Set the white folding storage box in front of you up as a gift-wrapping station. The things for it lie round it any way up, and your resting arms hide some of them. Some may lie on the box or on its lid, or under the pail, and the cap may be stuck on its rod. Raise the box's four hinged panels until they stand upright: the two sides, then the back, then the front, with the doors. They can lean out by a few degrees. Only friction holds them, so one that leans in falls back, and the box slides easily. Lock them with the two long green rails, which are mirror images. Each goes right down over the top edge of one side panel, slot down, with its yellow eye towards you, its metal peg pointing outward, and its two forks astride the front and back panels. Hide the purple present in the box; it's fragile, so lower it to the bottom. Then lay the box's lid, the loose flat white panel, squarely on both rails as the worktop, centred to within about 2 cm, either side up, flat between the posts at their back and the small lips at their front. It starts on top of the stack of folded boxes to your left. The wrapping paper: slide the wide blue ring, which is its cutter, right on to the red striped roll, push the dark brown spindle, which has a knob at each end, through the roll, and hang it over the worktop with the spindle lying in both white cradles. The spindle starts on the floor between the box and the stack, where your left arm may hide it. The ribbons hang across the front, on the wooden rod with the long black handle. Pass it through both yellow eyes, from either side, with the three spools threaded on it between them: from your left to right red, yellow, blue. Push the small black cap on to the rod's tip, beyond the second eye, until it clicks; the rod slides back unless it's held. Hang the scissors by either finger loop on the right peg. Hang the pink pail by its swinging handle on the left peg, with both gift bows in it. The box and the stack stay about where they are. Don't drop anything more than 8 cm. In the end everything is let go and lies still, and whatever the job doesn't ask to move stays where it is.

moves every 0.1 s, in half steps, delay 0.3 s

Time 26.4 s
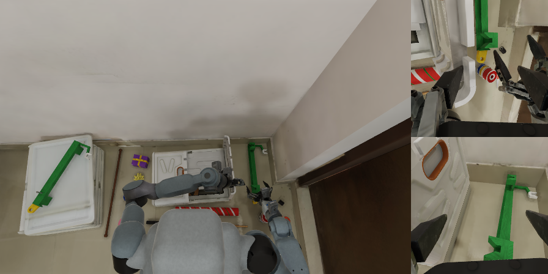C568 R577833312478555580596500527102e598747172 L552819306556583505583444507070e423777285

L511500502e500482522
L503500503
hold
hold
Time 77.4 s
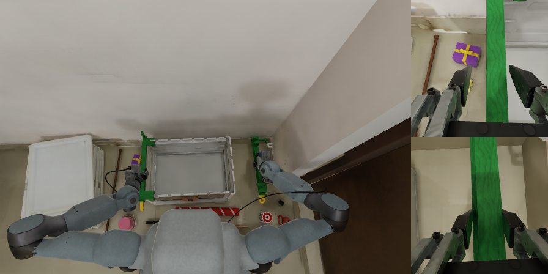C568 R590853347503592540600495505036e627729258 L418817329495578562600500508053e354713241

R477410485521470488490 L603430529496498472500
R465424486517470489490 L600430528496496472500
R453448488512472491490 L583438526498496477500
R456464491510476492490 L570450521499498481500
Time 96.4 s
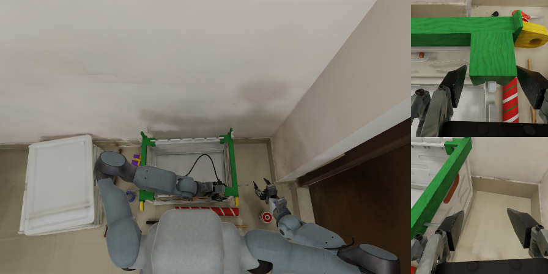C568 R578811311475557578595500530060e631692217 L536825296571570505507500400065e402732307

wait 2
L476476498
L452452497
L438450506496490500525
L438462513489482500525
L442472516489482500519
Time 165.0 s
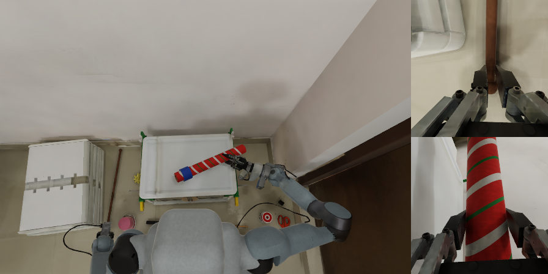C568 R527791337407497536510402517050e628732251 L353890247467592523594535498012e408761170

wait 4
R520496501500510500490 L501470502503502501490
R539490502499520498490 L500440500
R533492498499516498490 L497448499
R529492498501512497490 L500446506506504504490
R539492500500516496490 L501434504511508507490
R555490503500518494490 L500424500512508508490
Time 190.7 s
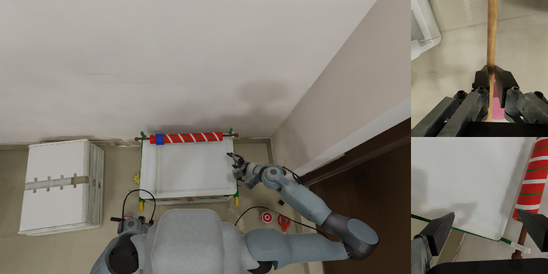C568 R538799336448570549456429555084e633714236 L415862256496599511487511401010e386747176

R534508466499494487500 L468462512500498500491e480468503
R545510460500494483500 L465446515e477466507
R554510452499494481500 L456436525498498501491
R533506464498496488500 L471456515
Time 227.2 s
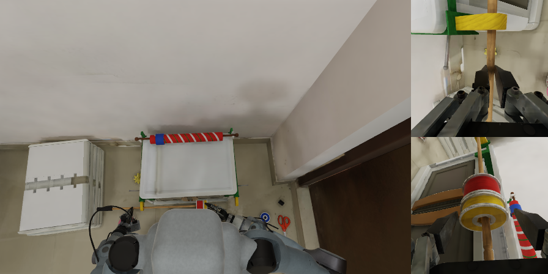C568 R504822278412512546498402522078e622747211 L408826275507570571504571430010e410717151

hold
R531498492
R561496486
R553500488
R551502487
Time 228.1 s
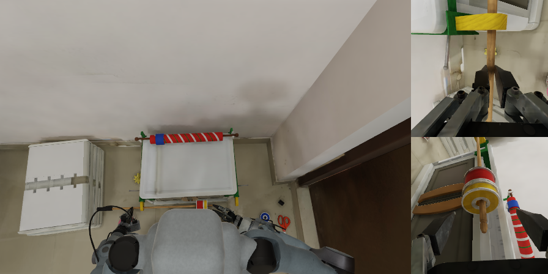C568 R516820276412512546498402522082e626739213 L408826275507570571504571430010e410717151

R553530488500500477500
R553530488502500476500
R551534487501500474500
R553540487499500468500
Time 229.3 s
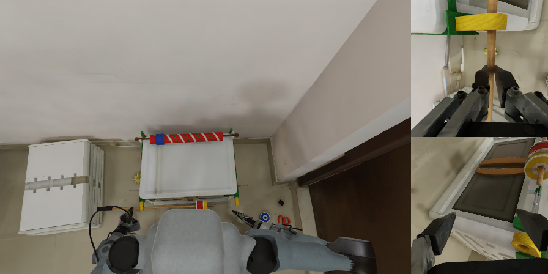C568 R546837269427549547455413521082e633717224 L408826275507570571504571430010e410717151

R548540486499500470500
R538530488500500477500
R534526489500500478500
R548538486499500470500
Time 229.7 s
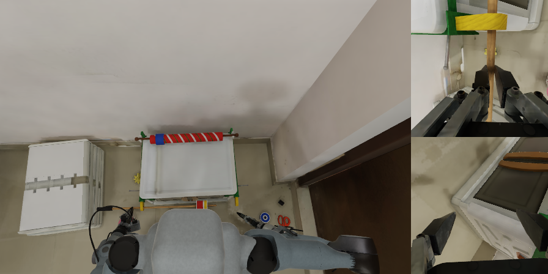C568 R556845268438562548439424521082e633714227 L408826275507570571504571430010e410717151

R538530488500500477500
R536528488500500478500
R549538488499500470500
R536530488500500478500
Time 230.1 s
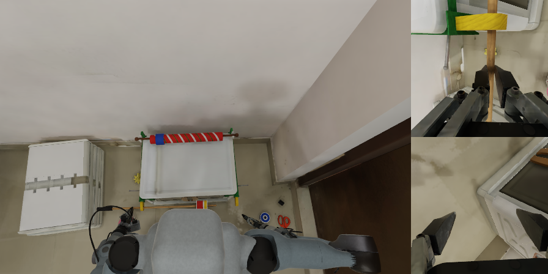C568 R565852266451573548425437521082e633713227 L408826275507570571504571430010e410717151

R533528490500500478500
R549540488501502470500
R537530490500502478500
R539530490500502478500
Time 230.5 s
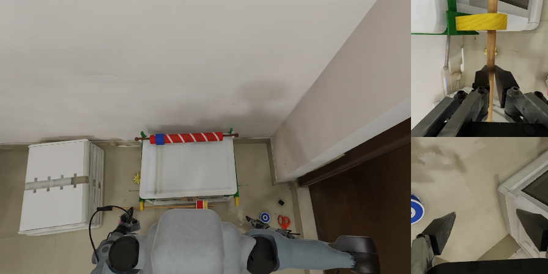C568 R573858264465580548415451520082e633714226 L408826275507570571504571430010e410717151

R552538491501500470500
R537530490500500477500e492526462
R534528494501500480500e491526460
R542530493502502476500
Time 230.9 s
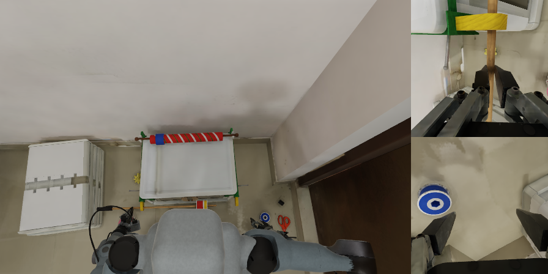C568 R582866261481586548407468520082e633718222 L408826275507570571504571430010e410717151

R541530489500502478500
R524520495499500487500
R522518496499500487500
R520516497499500487500
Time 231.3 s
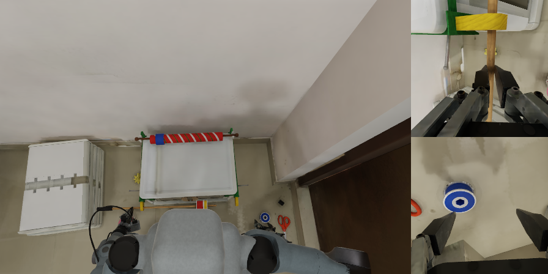C568 R590872260496587549403484521082e631724215 L408826275507570571504571430010e410717151

R517514494499502492500
R516512496500500494500e490514474
R513510495501500491500e489514472
R515510494501502491500
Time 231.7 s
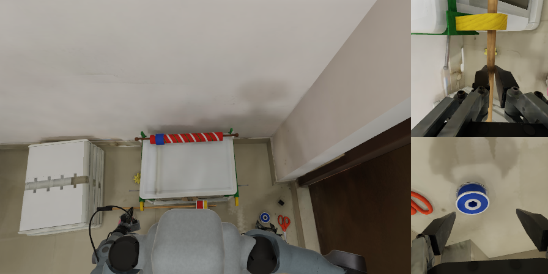C568 R594875259503587549402492521082e630727213 L408826275507570571504571430010e410717151

R511510496500500494500
R512510498500500494500
R508508499
R501504497
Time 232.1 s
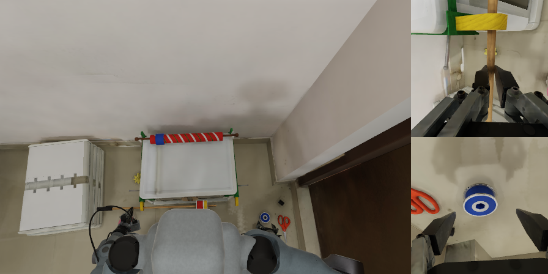C568 R597877258509587549402498521082e628730208 L408826275507570571504571430010e410717151

hold
hold
hold
R504518509
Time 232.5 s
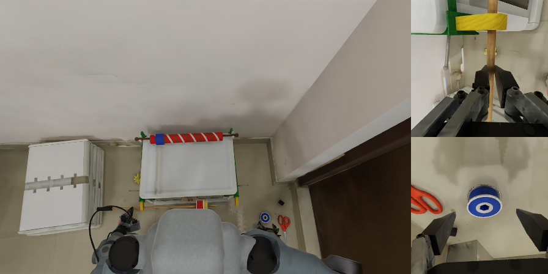C568 R598878258511586549402500521082e627732207 L408826275507570571504571430010e410717151

R505534519
R507538525
R508532522
R506528517
R504518511
R504514509
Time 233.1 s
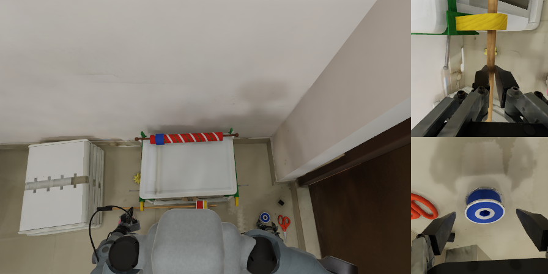C568 R599884262511587549402500521082e625737206 L408826275507570571504571430010e410717151

R502514510
R501514508
R500514506
R501514508
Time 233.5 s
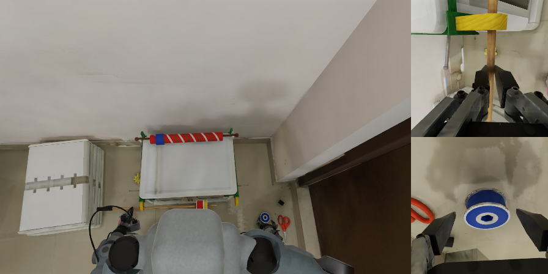C568 R600887264511587549402501521082e624740205 L408826275507570571504571430010e410717151

R501512508
R502508506
R501504502500500500460
R498502501500500500460
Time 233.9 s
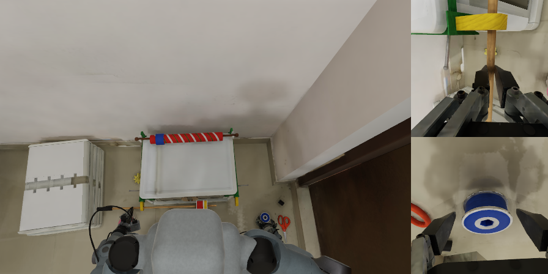C568 R600890266511586549402501521082e622743205 L408826275507570571504571430010e410717151

R498502501500500500460
R497502499500500500460
R497502499500500500460
R497502499500500500460
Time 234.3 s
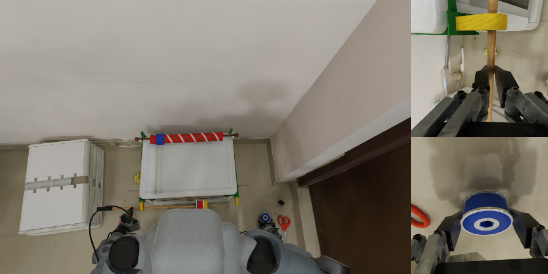C568 R601891266511586549402501521061e622744205 L408826275507570571504571430010e410717151

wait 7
R496468500499500503490
R496434501500502504490
R490400508502502512490
R478388510503504518490
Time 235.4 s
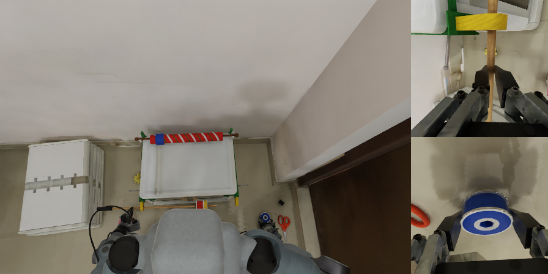C568 R601891266511586549402501521061e622744205 L408826275507570571504571430010e410717151

R472384511505506524490
R464384512505508530490
R465384509503508531490
R467386508502506529490
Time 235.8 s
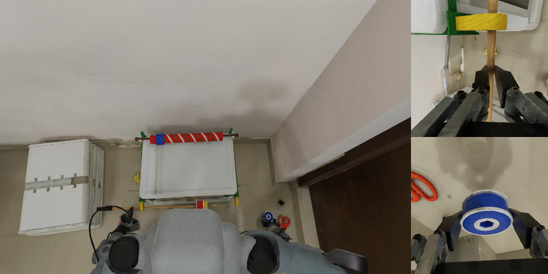C568 R600871267506587550404492525061e630723216 L408826275507570571504571430010e410717151

R467388502502506529490
R471386502502508529490
R474382510505512530490
R476382511504510528490
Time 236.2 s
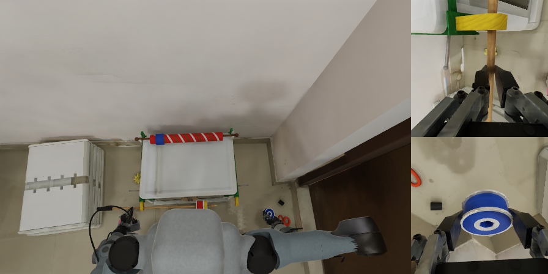C568 R595847270491585553410470531061e632699242 L408826275507570571504571430010e410717151

R471386507505508530490e461400510
R469386509505508530490e457404495
R450412508504506533490
R426438509503498535490
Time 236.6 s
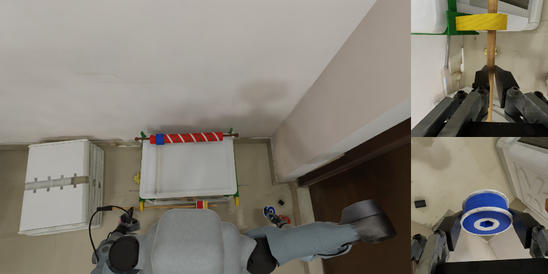C568 R590826271478580556420453536061e626681252 L408826275507570571504571430010e410717151

R420472503502494533490
R429494503504492526490
R426502502503492525490
R458500503501494515490
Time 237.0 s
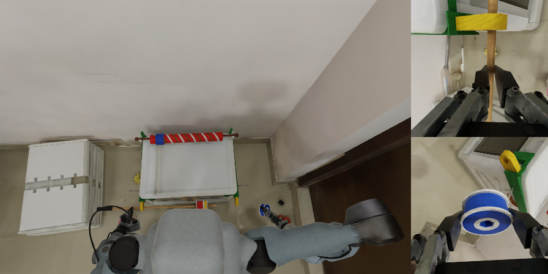C568 R577808272459570558436432537061e621669250 L408826275507570571504571430010e410717151

R456500504501494515490
R439504502503492518490e521538475
R425504500503492525490e525552469
R459502505503496514490
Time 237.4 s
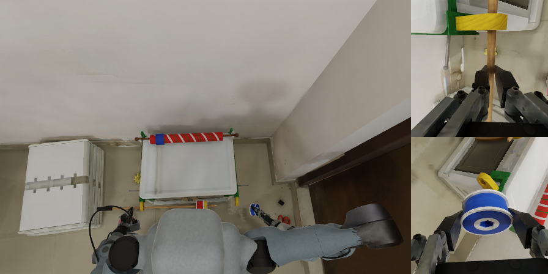C568 R565807273446562557445423533061e625675248 L408826275507570571504571430010e410717151

R461502504503494514490
R439502502503490520490
R427504504502490523490
R461504504501496513490
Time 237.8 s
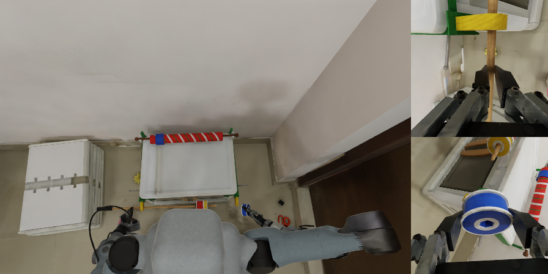C568 R554808272435554554455416529061e629683243 L408826275507570571504571430010e410717151

R461502504501496515490
R441504501501492521490
R429506503503492525490
R444520515504494526490
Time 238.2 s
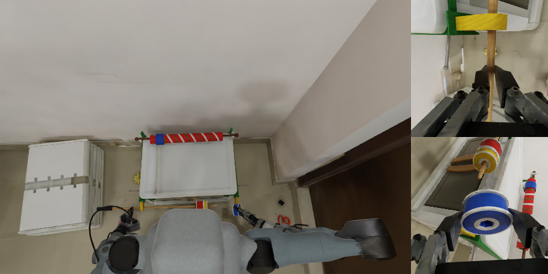C568 R543809273427545551463411526061e631691239 L408826275507570571504571430010e410717151

R461532521504496526490
R474532523504496522490
R490520514504498509490
R504520516502502506490
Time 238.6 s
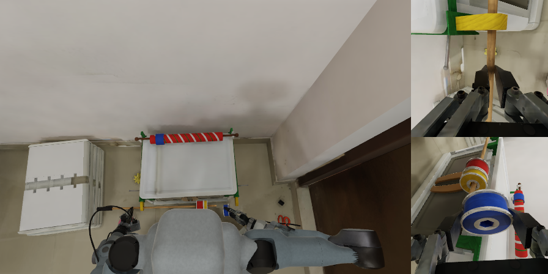C568 R529811273416529547481405524061e633709231 L408826275507570571504571430010e410717151

R506520515501502508490
R506522515501500508490
R508518514502500506490
R507514512502502506490
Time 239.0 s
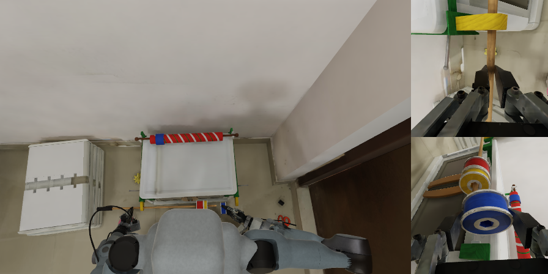C568 R527816275414521546489403523061e633722226 L408826275507570571504571430010e410717151

R504512509
R504512509501500504490
R504512511502500506490
R505510509
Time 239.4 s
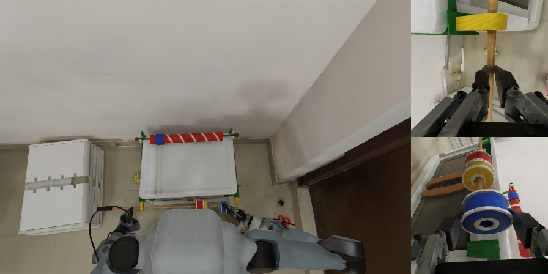C568 R527819277413516547494403523061e631728224 L408826275507570571504571430010e410717151

R504504505
hold
hold
hold
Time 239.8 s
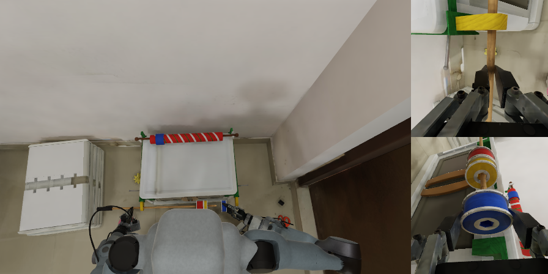C568 R528822278413514547496403522061e630732223 L408826275507570571504571430010e410717151

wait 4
R486500503499502498490
R472500504499504498490
R468498501
R473498497
R480502497
R478502498
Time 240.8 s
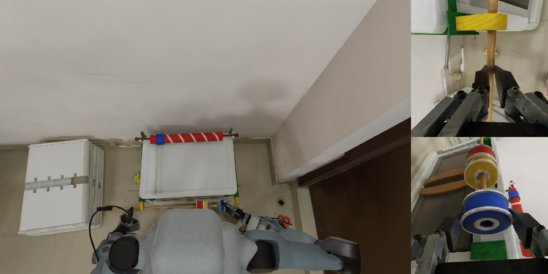C568 R525821280414514548496402522061e630733223 L408826275507570571504571430010e410717151

R471502498
R465500498
R450500498
R437500496
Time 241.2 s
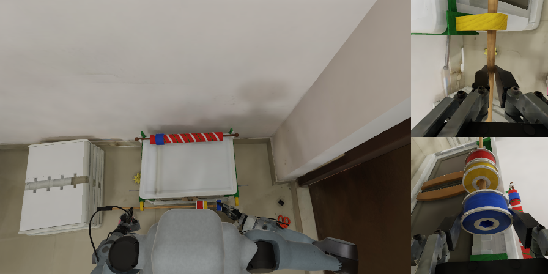C568 R520822279414515548496403522061e629736222 L408826275507570571504571430010e410717151

R430498496
R433498498
R433498498
R435500497
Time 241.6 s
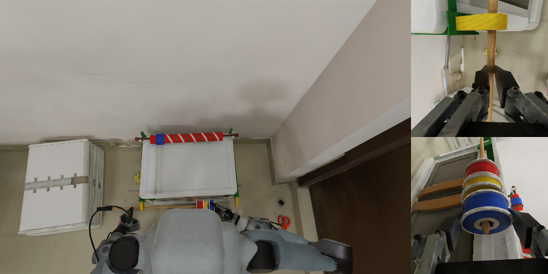C568 R512822279414515548496403522061e627740221 L408826275507570571504571430010e410717151

R461498498e483526483
R465498498e485522482
R463502499
R459498498
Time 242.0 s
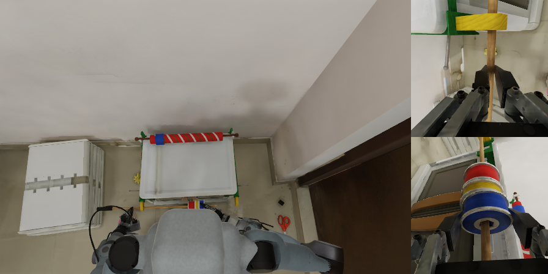C568 R498822279414514548496402522061e623749218 L408826275507570571504571430010e410717151

R476500498
R478500500
R478502500
R480500497
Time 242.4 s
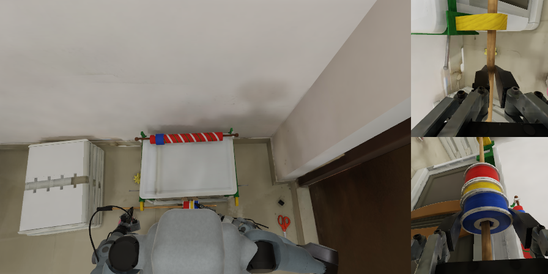C568 R491822279414514548496403522061e620754216 L408826275507570571504571430010e410717151

R484500497
R485500499
R483500500
R482500498
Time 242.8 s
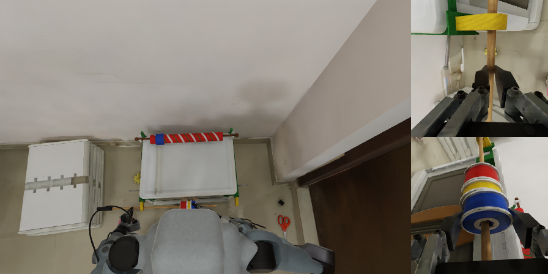C568 R487822279414514548496403522061e618756216 L408826275507570571504571430010e410717151

R489500498
R495500498
hold
hold
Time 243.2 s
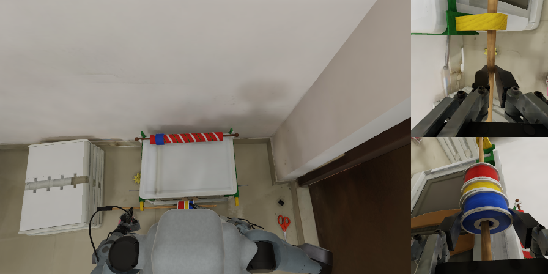C568 R484822279414514548496403522061e617758215 L408826275507570571504571430010e410717151

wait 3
R500500500499502498515
R500500500499502498515
R499500498500500500514
R500502500500500500505
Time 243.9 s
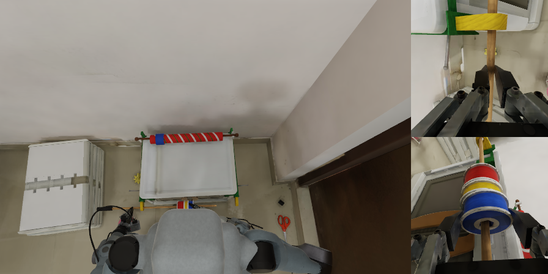C568 R484822279414515549496403522061e617759215 L408826275507570571504571430010e410717151

hold
hold
hold
hold
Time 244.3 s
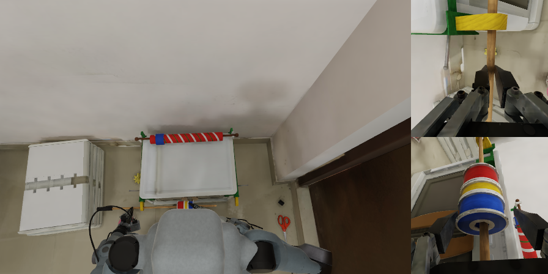C568 R484822279414515549496403522075e617758215 L408826275507570571504571430010e410717151

R517500500494500502500
R529500502490502502500
R533500502491502499500
R515496501
R513498499496500501500
R515498501494502502500
R518498502494502500500
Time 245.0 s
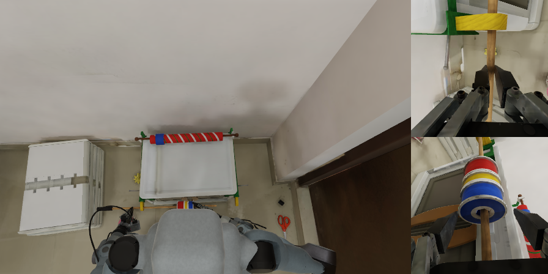C568 R488822279415517549496404527075e619755216 L408826275507570571504571430010e410717151

R515496501
R515496501496500501500
R515498501494502502500
R509498501
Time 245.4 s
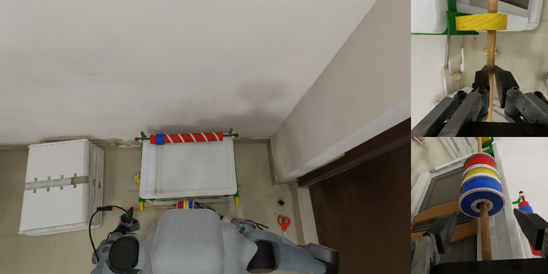C568 R491822279415518549497405531075e620753216 L408826275507570571504571430010e410717151

R504498499498500501460
R502498499500500500460
R501498502500500500460
R501498502500500500460
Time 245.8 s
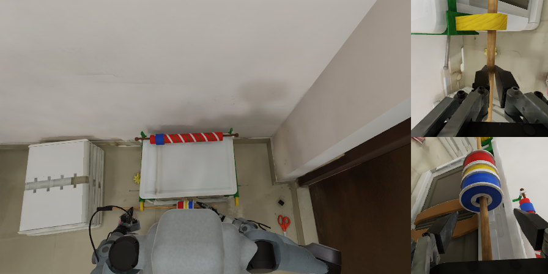C568 R493822279415519550498406534070e622751216 L408826275507570571504571430010e410717151

R501498502500500500465
R500498500500500500480
R501498502500500500490
R501498502500500500490
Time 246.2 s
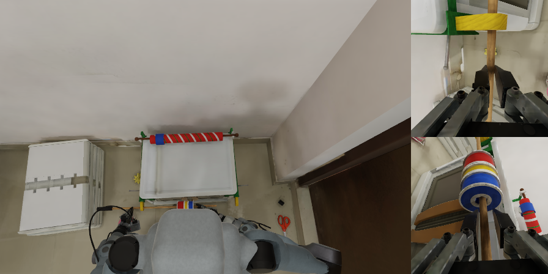C568 R493822279415519549498406534020e622751216 L408826275507570571504571430010e410717151

R501496502500500500490
hold
hold
hold
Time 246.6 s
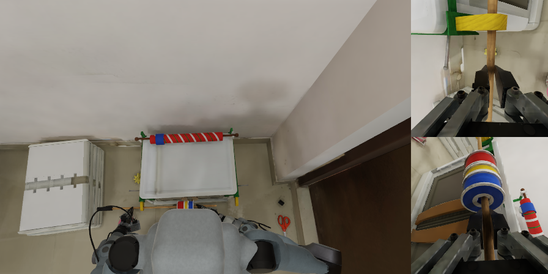C568 R493822279415520549498406534010e622751216 L408826275507570571505571430010e410717151

hold
L500500500500500500537
L500500500500500500537
L500500500500500500531
L500500500500500500512
hold
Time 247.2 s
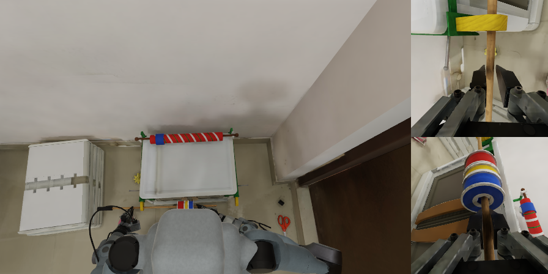C568 R493822279415520549498406534010e622750216 L408826275507570571505571430024e410717151

hold
hold
hold
hold
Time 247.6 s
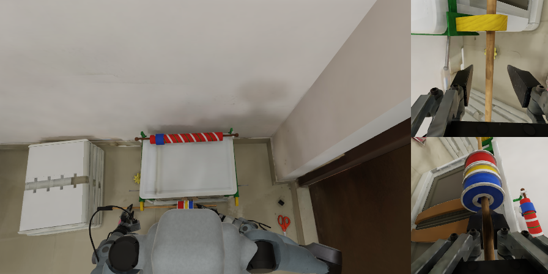C568 R493822279415520549498406534010e622750216 L408826275507570571505571430045e410717151

hold
R522502500
R542506503501498502490
R556510507
R558512506
R537508503
R530508501
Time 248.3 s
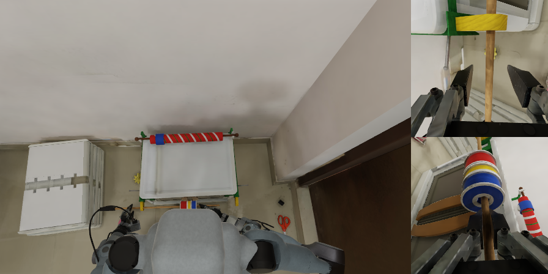C568 R499822279415519549499406534010e624747217 L408826275507570571505571430045e410717151

R535508502500498500490
R537510503
R524508502
R518506502
